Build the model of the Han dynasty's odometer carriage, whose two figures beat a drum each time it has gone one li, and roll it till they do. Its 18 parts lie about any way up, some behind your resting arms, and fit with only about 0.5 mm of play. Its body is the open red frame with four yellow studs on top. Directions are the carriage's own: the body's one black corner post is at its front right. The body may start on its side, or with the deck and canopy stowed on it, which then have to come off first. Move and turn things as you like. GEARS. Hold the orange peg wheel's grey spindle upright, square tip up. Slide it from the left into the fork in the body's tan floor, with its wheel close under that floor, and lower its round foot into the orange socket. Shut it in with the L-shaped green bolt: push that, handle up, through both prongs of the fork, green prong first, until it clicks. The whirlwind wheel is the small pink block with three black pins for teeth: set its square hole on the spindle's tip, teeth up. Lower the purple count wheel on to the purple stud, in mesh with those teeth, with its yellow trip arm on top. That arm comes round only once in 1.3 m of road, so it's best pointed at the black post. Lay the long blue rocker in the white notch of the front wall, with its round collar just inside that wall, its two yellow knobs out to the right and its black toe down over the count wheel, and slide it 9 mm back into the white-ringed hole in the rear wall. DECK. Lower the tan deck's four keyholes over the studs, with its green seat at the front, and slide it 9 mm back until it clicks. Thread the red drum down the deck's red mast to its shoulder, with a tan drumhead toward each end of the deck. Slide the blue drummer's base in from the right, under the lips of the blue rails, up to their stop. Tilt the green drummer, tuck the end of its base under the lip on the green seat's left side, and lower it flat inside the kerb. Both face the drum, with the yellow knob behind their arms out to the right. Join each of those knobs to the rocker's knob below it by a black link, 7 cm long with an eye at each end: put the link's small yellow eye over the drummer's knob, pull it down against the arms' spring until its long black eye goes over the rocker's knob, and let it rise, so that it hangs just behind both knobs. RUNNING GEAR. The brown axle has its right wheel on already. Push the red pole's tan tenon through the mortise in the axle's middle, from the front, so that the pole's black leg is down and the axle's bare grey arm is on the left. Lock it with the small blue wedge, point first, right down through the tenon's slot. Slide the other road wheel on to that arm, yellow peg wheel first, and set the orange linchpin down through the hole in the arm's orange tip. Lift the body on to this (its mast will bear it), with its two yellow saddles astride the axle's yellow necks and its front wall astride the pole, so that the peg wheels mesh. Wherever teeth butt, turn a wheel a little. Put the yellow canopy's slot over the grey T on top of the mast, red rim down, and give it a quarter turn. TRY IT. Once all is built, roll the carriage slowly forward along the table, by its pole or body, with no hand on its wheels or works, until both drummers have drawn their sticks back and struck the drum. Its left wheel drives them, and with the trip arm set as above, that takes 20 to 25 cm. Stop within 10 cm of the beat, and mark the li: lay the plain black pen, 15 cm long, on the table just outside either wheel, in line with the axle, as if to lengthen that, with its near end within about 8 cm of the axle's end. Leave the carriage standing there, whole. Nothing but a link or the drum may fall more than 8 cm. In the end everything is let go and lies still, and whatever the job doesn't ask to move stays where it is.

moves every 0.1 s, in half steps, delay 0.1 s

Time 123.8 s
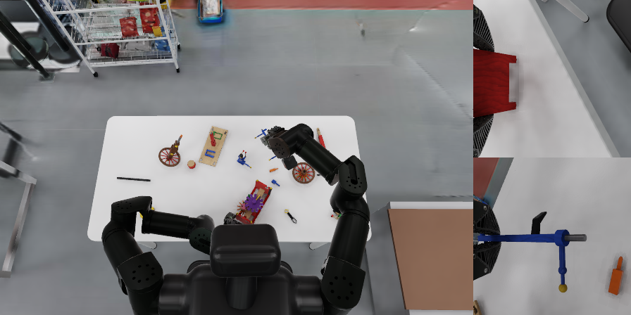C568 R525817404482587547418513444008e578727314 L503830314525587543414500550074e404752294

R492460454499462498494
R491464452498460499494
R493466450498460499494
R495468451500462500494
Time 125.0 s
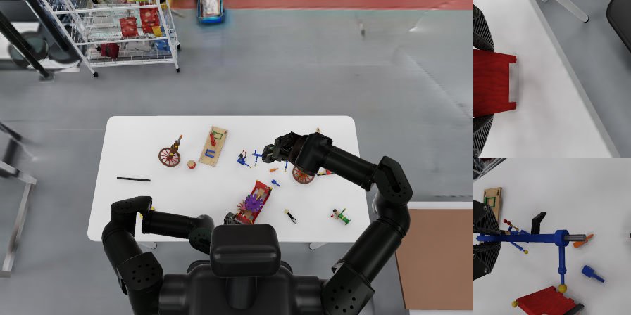C568 R519799372455588515484508402008e599710306 L503830314525587543414500550074e404752294

R491478445498460501494
R493482444498460501494
R495484444498462499494
R493484444498462499494
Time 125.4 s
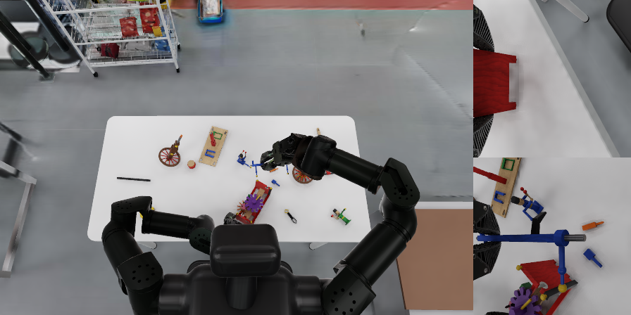C568 R517795359452588498516506401008e602707303 L503830314525587543414500550074e404752294

R491484445498462499494
R493488444498462499494
R491490443498460499494
R493494444498462499494
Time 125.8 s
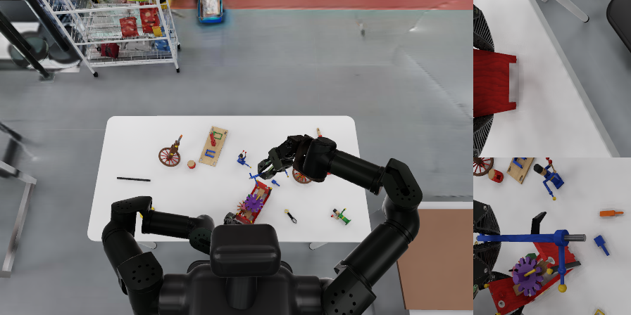C568 R515792349454588485539505408008e603706303 L503830314525587543414500550074e404752294

R491494443498462499494
R491498443496460499494
R491502443496460499494
R493512446498462499494e487518511
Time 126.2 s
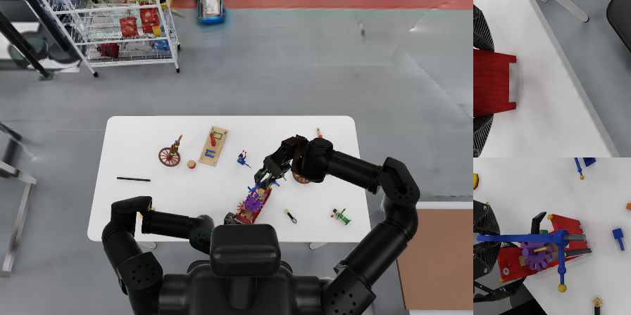C568 R513791337460587471563503423008e601706304 L503830314525587543414500550074e404752294

R491518443498460501494e484522512
R489528443496460501494
R492538450496462499494
R497530468498478499494
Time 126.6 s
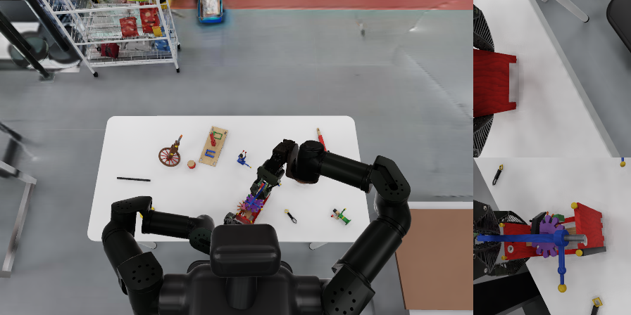C568 R511794326469586460582503443008e598709306 L503830314525587543414500550074e404752294

R499532481498492499494
R500536485
R499540483
R498532485500496500494
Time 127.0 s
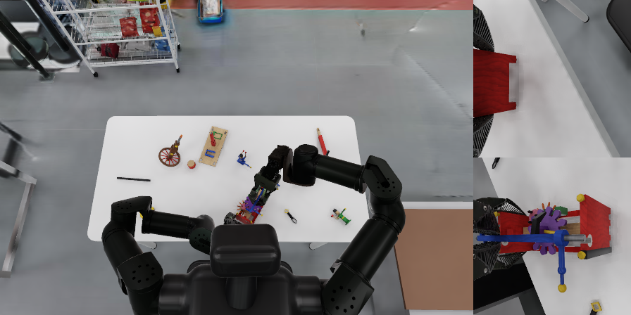C568 R511802322472586457586502448008e596713308 L503830314525587543414500550074e404752294

R499524489
R502520494
R501518498
R501518498
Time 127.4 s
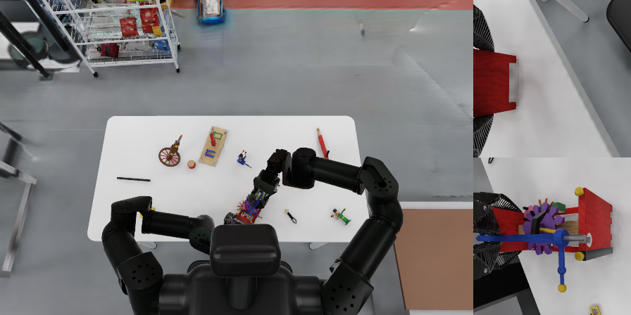C568 R510805321473586457586502450008e595715308 L503830314525587543414500550074e404752294

R501518496
R501518496
R501516498
R501510498
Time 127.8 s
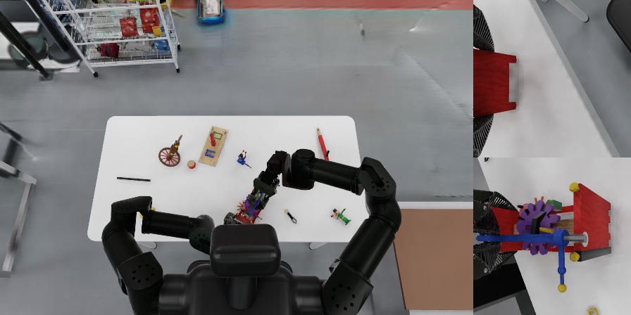C568 R510808321473586457586502450008e594716308 L503830314525587543414500550074e404752294

R501506498
R501504498
R501504498
hold
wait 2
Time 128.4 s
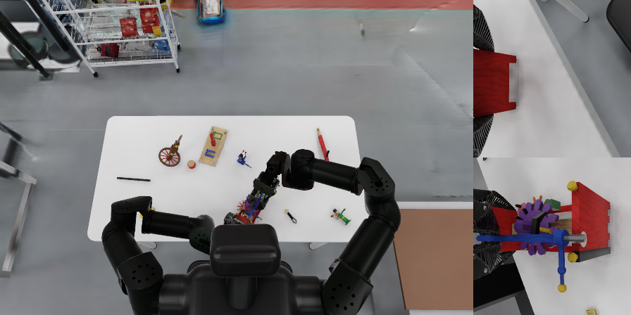C568 R510809321473586457586502450008e594716309 L503830314525587543414500550074e404752294

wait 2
R501500498
hold
R501504498
R501510498
R501512498498500499494
R501512498496500501494
R500510500
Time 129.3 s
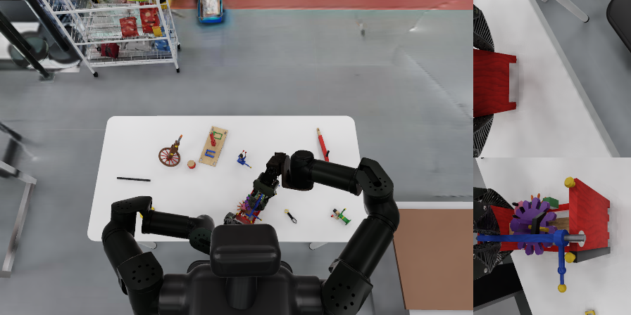C568 R510811320473586456587502450008e594717309 L503830314525587543414500550074e404752294

R501510498
R501508498
R500508500498500501494
R500508500
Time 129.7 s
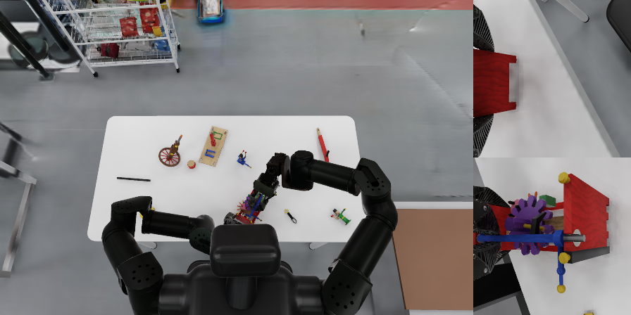C568 R511813320472585455587502450008e593719309 L503830314525587543414500550074e404752294

R500508500e492496506
R498504499e492492506
hold
hold
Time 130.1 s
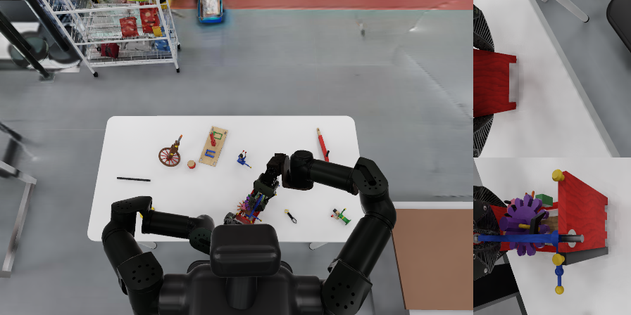C568 R511814320472585455587502450008e592719310 L503830314525587543414500550074e404752294

hold
R499498498498500501493
R497498495
R497500495
R496500493498500501494
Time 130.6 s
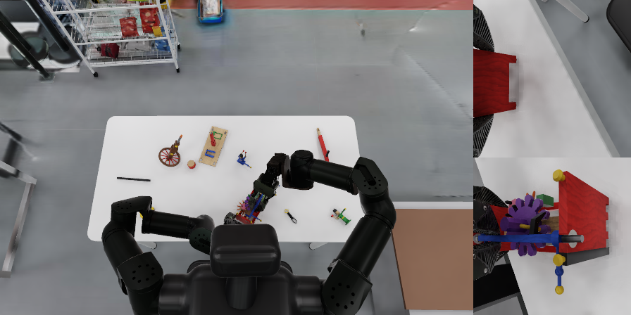C568 R510814320472584454587502450008e592719310 L503830314525587543414500550074e404752294

R496500493
R496500491497500503494
R495500490
R495500490497500503493
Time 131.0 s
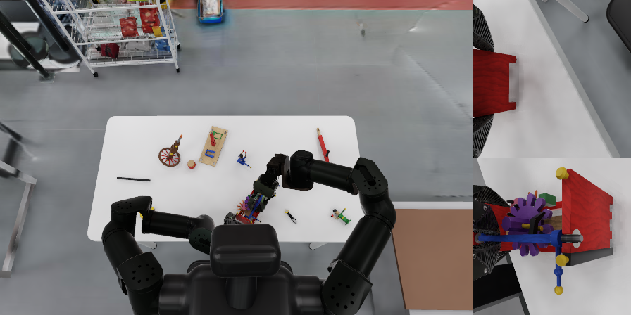C568 R510814319471583453587502450008e592719310 L503830314525587543414500550074e404752294

R496500493
R497500495
hold
hold
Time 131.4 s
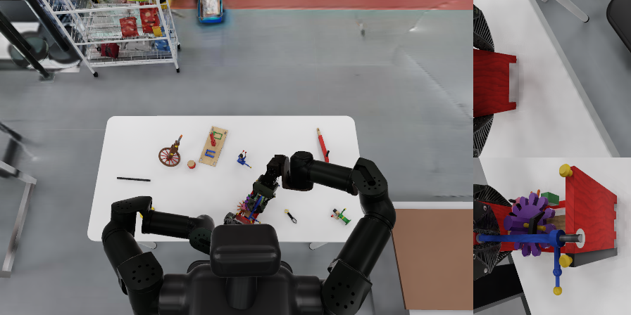C568 R509814318470583452587502450008e592719309 L503830314525587543414500550074e404752294

R501500498498500499514
R501500498498500499511
R500500500500498500509
hold
hold
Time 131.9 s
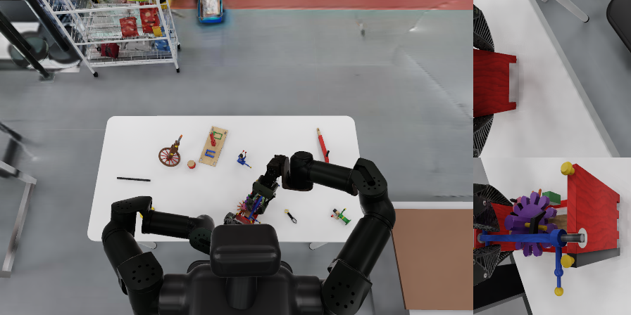C568 R509814317470582452587502450017e592720309 L503830314525587543414500550074e404752294

hold
hold
R503492505 L500500500500500500514
R504486509 L500500500500500500514
R506474516 L497494497500500500512
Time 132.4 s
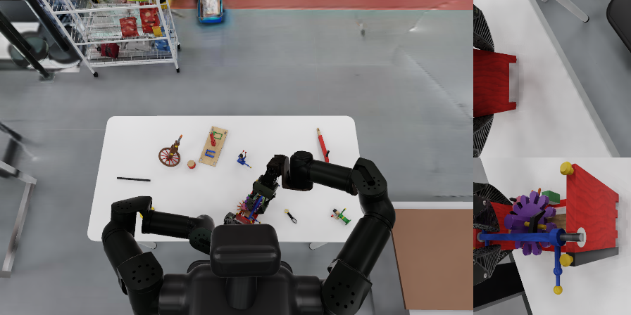C568 R510813318471582452587502451017e592719309 L502830315525587543414500550080e404752294

R511468520 L496484493500500500507
R514462525 L493474488
R515458527 L492468485
R507472519 L494472486
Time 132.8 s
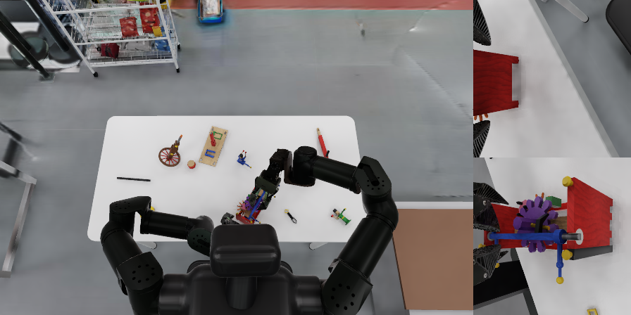C568 R512807321471582451587502451017e593717309 L502827313525587543414500550087e403751294

R502488509 L495478490
L496484493
L495486494
L495486494
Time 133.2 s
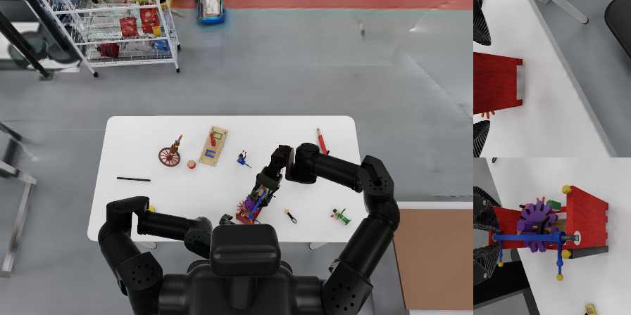C568 R513805323471583452587502451017e593715309 L501823311525587543414500550087e401750293

L495486494
L497486495
L499492498
L498496499
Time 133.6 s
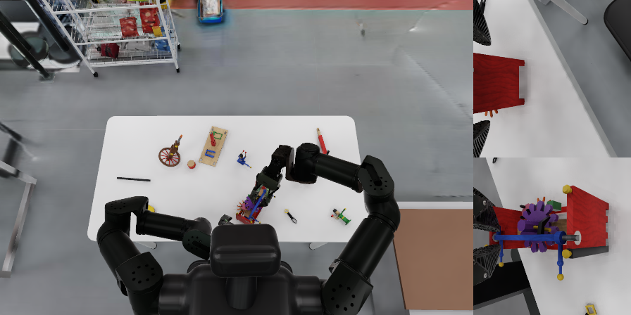C568 R513805323471583452587502451017e593715309 L500821310525587543414500550087e401749293

hold
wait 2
L494480492
L488462484
L479438486
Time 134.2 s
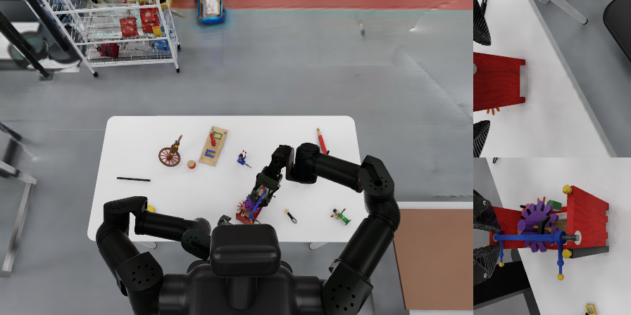C568 R513805323470582452587502450017e594715309 L499818309525587543414500550087e399748293

L467422491501498498500
L458420523501496498460
L452428551502494499460
L456450573505492497460
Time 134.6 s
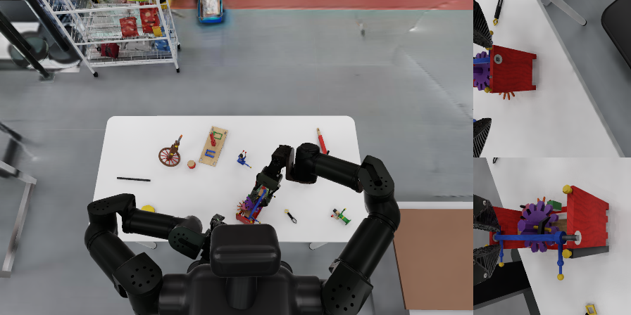C568 R513805323470582452587502450017e594715309 L491805309524587542413501549074e392740292

L466472569502494499465
L466484567502494501479
L469490570504494499488e483484487
L471498571502494499500e487492488
